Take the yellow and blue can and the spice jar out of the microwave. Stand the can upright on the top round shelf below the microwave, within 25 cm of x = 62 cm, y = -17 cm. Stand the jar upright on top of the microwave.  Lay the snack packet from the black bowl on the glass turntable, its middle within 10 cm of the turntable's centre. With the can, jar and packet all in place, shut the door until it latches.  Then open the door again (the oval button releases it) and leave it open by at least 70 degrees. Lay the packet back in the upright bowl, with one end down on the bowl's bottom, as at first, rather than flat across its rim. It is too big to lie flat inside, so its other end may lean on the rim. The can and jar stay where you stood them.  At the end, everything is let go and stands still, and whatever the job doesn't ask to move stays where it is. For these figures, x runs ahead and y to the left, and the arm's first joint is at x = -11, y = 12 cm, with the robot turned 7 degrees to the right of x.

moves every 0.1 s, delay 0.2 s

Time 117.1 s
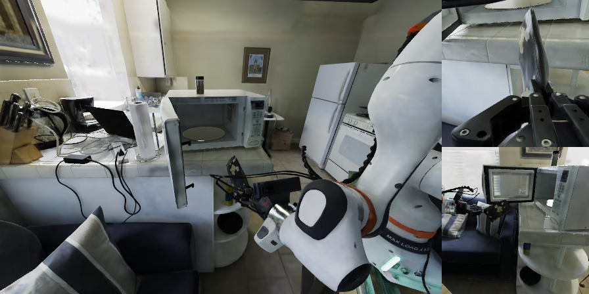C524 R527595367464523591593505536006e614481330

R500551496506497479495
R497550497506497480495
R494552498506496480495
R491553498506496480495
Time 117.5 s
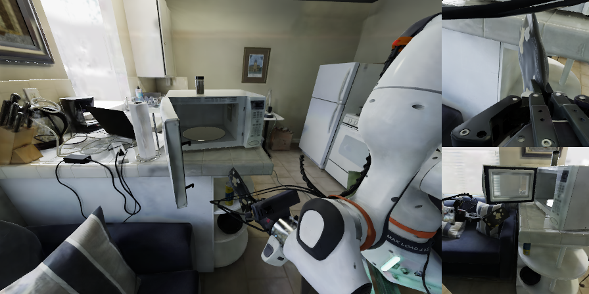C524 R531607366465524590591486539006e606486327

R490552498506496481495
R491554499506495481495
R491556501506495480495
R492554502506496481495
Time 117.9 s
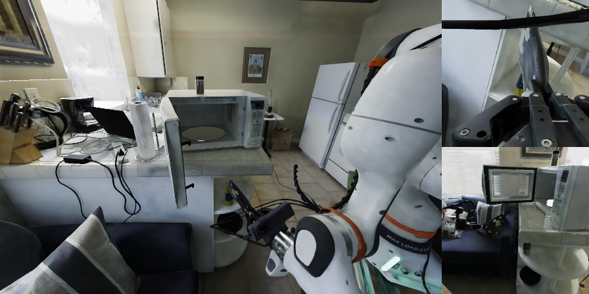C524 R532620366463524590584468543006e596493325

R492556502506496480495
R492558502506496480495
R492557502505496480495
R493559502505496480495
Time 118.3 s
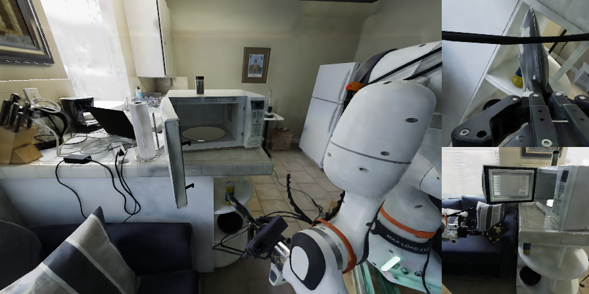C524 R533632367462525589576453545006e588500323

R494561502505495479495
R494559501505496480495
R495561502505496480495
R495563501505496479495
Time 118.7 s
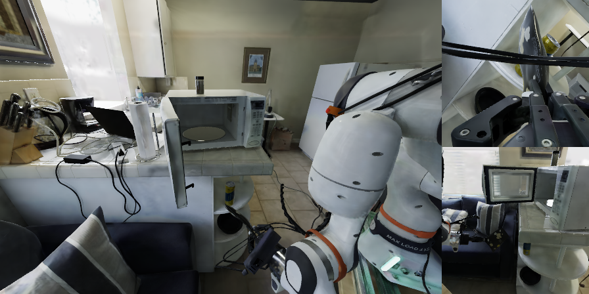C524 R534646368461525589562435545006e580512321

R495562501504496480495
R496564502504496480495
R497565502504495479495
R497563502504496480495
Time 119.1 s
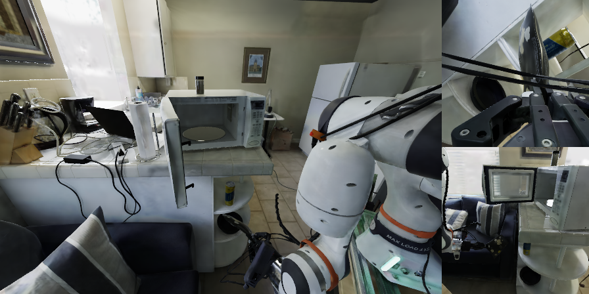C524 R535659369461526588547423543006e574523319

R498561505504496480495
R498559507504496481495
R499556512504496481495
R500554516504496481495
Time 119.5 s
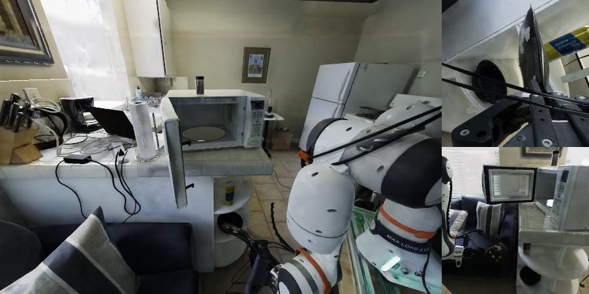C524 R536672370460527588530414541006e570534319

R503552524504496480495
R504550531504496480495
R506549535504496480495
R507545540503497481495
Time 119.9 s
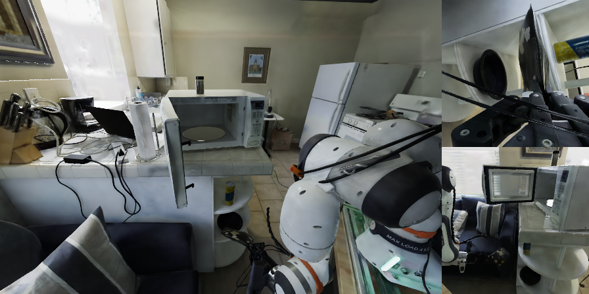C524 R537682376459528587514408536006e567543319

R509542543503497481495
R509539546503497482495
R508533537502499485495
R508532537502499485495
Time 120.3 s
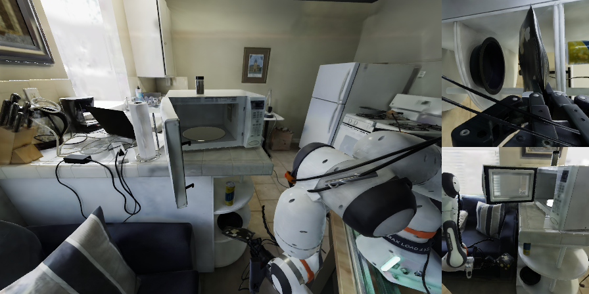C524 R539689388458529586497405530006e566551322

R508532538502498485495
R509533543502498484495
R508530537501499486495e497523525
R510531539501499486495
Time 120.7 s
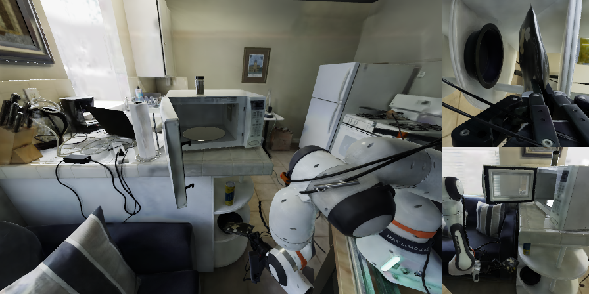C524 R541693399458529586485404525006e565555326

R510532540502498485495
R511533544502498484495
R509531537502499486495
R509531535501499487495
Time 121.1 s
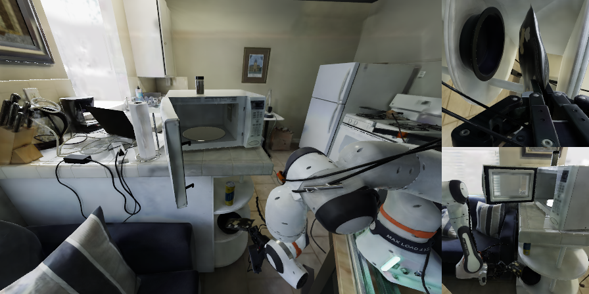C524 R543697410458530586474406521006e564560331

R508530531501499488495
R507528529501499488495
R507527526500499489495e502519526
R507526522500500490495e502517526
